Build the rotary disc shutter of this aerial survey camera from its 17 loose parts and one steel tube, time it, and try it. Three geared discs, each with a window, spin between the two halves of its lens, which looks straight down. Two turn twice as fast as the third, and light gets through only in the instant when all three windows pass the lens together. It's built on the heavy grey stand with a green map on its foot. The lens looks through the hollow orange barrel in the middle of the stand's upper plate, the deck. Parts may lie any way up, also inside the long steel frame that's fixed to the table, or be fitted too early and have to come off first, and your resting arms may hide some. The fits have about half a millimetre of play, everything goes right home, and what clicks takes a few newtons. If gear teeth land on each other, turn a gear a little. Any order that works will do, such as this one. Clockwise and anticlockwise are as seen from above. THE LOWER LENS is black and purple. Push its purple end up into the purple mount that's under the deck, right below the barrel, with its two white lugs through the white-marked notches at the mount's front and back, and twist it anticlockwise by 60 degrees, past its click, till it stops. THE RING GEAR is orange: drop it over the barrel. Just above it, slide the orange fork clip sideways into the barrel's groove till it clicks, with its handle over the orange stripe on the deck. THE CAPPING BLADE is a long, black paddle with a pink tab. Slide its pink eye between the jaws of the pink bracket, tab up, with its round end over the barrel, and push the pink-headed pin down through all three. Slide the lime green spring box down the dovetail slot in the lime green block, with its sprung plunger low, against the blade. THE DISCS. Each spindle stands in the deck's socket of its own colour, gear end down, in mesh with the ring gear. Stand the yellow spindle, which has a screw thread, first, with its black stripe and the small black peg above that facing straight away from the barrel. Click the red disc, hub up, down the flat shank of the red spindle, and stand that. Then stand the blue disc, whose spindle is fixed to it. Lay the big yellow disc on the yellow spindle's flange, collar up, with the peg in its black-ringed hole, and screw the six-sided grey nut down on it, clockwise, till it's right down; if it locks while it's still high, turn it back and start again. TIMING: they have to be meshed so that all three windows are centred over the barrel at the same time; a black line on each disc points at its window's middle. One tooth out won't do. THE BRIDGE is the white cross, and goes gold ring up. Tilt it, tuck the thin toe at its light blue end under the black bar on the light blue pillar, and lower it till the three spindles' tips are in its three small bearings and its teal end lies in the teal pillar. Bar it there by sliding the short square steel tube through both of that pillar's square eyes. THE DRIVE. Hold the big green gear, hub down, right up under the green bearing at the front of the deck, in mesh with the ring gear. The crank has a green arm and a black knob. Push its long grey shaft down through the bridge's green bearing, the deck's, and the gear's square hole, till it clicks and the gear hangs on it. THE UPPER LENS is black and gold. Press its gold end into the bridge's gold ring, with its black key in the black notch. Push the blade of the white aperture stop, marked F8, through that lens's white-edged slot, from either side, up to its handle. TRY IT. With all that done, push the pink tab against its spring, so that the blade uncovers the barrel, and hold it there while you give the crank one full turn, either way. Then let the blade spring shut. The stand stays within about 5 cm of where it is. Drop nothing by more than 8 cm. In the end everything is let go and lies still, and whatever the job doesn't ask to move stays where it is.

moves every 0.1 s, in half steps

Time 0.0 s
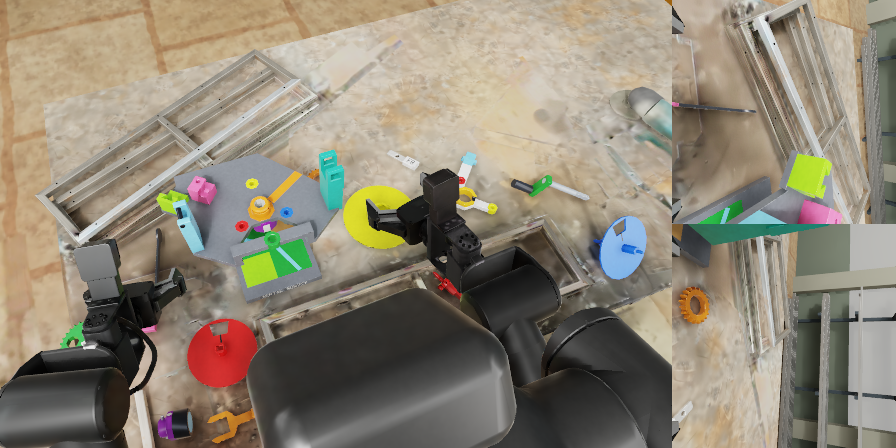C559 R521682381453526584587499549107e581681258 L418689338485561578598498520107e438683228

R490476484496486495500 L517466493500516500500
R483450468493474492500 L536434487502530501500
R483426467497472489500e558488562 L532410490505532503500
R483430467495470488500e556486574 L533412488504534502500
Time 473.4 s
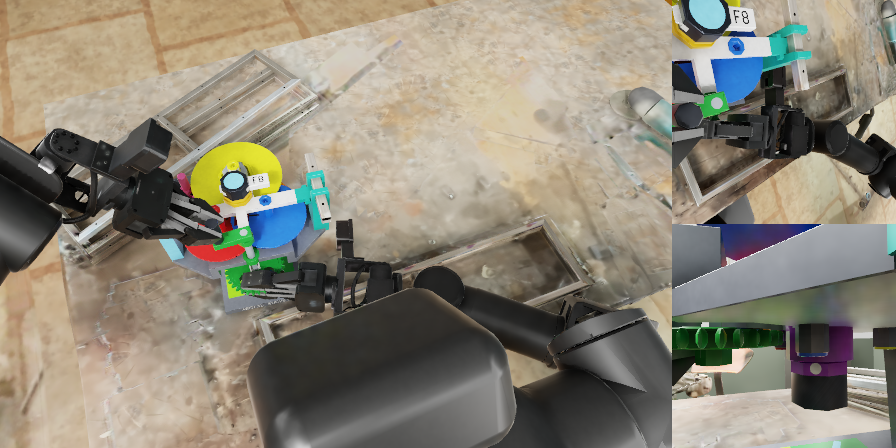C559 R460685333400500506500600499014e594672297 L456651337570571501502499400019e388622258

R501488498
R501488498504500500490
R501488498
R499486497
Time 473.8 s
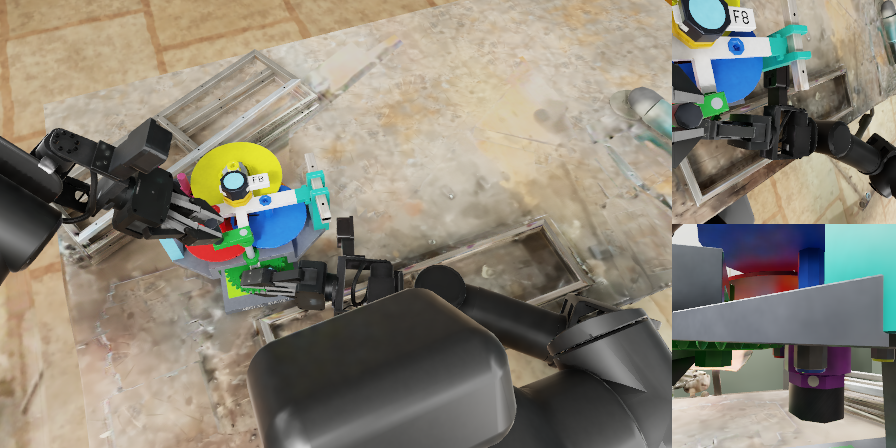C559 R460684333400500506500600502014e595672297 L456651337570571501502499400019e388622258

R499482497
R501482498
R501488498
R499488497
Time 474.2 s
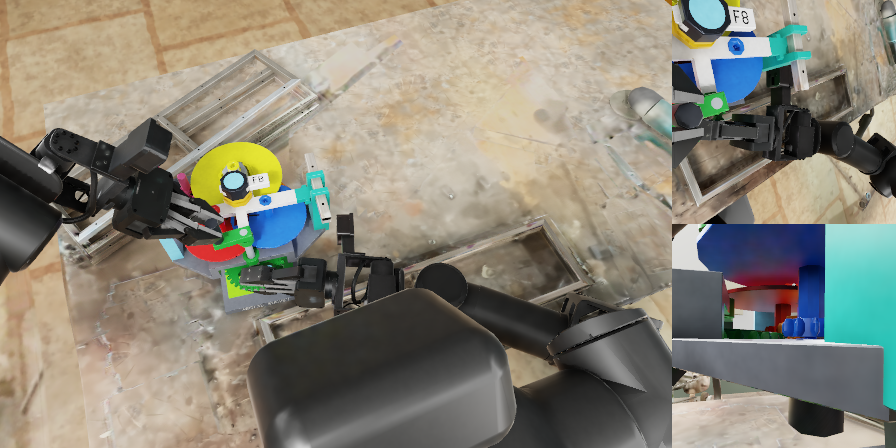C559 R460682333400500506500600502014e595672297 L456650337570571501502499400019e388622258

R499484497
R501486498
R501496498
hold
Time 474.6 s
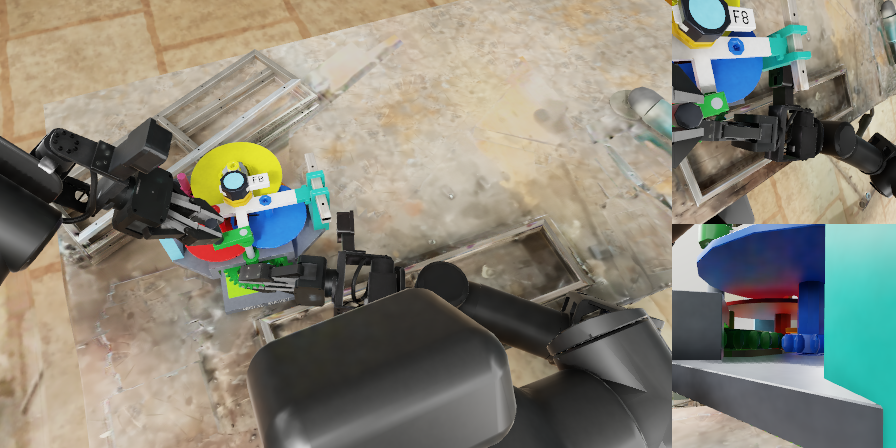C559 R460680333400500506500600502014e595671297 L456650337570571501502499400019e388622258

hold
R501502498500500500515
R501502498498500499515
R501504498498500499512
R500506500
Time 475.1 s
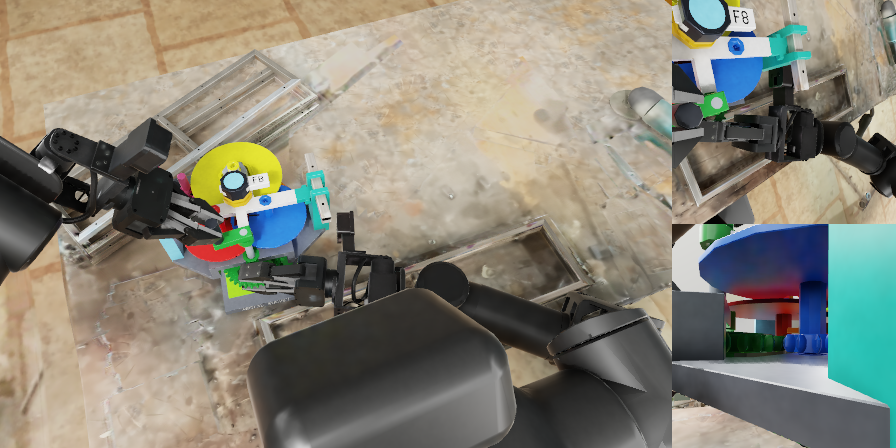C559 R460680333400500506500600501026e596671297 L456650337570571501502499400019e388622258

R500504500
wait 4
R519502498 L500500500500500500522
R539502498 L500500500500500500522
R549502496 L500500500500500500518
